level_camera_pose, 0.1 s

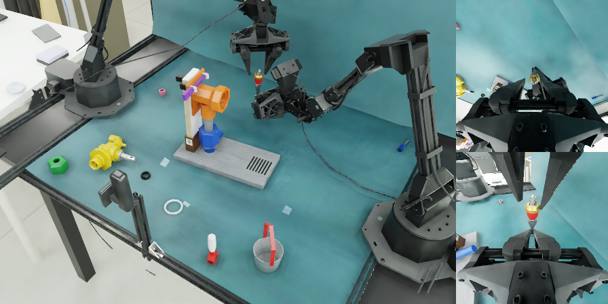R 89 727 1005, -58 29 76, 80 0 60, 6. L 79 645 1016, -2 100 -2, 99 2 13, 37. Camera 796, 0 69 73, 100 0 0
R522682501442529576580500560006 L520661504498600498599502513037

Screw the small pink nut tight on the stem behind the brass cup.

R522682501442529576580500560000 L514655506501600497599499510037
